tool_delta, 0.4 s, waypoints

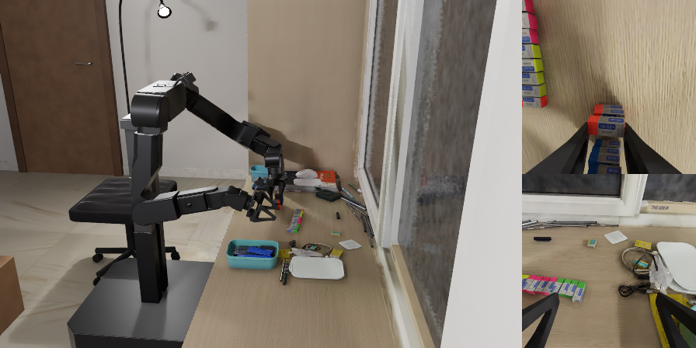R 45 708 1538, 94 34 -10, -9 -3 -100, 99. L 64 767 1800, 7 98 -20, -97 11 22, 34. Camera 813, 0 34 94, 100 0 0

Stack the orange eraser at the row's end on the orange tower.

R499502500 L498501505500499500525
